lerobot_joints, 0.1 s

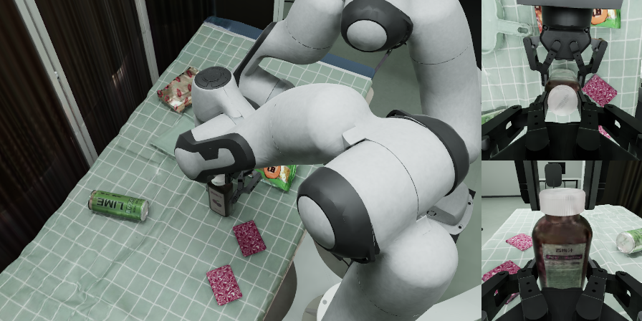R joints 14 28 -3 -138 98 109 150, 414 40 74, 2 95 -31, 100 -2 -1, 57. L joints -1 -3 -26 -143 -3 140 18, 415 41 167, 0 0 -100, -100 -4 0, 38. Camera 40 574 1183, 29 -48 -83, -86 -51 0
{"right_j1.pos": 14.0, "right_j2.pos": 27.7, "right_j3.pos": -3.0, "right_j4.pos": -138.2, "right_j5.pos": 98.1, "right_j6.pos": 109.1, "right_j7.pos": 150.3, "right_grip.pos": 68, "left_j1.pos": -0.9, "left_j2.pos": -3.0, "left_j3.pos": -25.9, "left_j4.pos": -142.9, "left_j5.pos": -2.5, "left_j6.pos": 140.1, "left_j7.pos": 18.1, "left_grip.pos": 45}

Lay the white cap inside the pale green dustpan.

{"right_j1.pos": 14.0, "right_j2.pos": 27.9, "right_j3.pos": -3.2, "right_j4.pos": -137.9, "right_j5.pos": 98.0, "right_j6.pos": 109.5, "right_j7.pos": 150.4, "right_grip.pos": 30, "left_j1.pos": 0.1, "left_j2.pos": -3.3, "left_j3.pos": -27.0, "left_j4.pos": -142.9, "left_j5.pos": -2.8, "left_j6.pos": 140.0, "left_j7.pos": -8.0, "left_grip.pos": 10}
